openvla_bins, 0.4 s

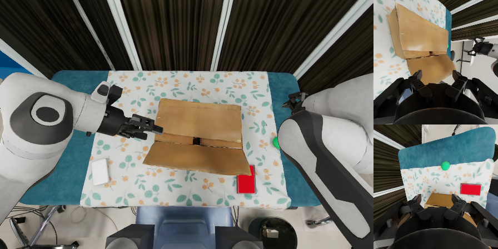R 334 -16 602, 1 11 99, -8 99 -11, 85. L -104 29 539, 74 30 60, 67 -22 -71, 85. Camera 850, 1 -37 -93

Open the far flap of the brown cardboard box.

81 134 131 141 129 127 255 91 109 150 128 128 128 255
